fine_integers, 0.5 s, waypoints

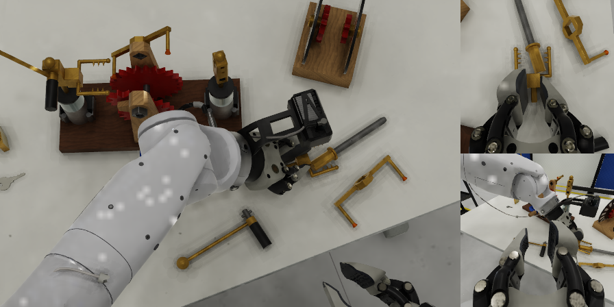R 259 -93 199, 86 51 3, 51 -86 0, 26. L 448 -130 23, 0 -72 -69, -100 -1 1, 17. Camera 204 50 925, 30 -9 -95, -29 -96 0
25882,-9268,19860,-18911,-5159,-19428,2620,44756,-13003,2286,17617,-17288,7361,1712

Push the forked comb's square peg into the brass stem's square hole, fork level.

28259,-10116,19854,-18552,-7334,-19148,6406,44550,-12604,5930,17086,-17551,7652,0
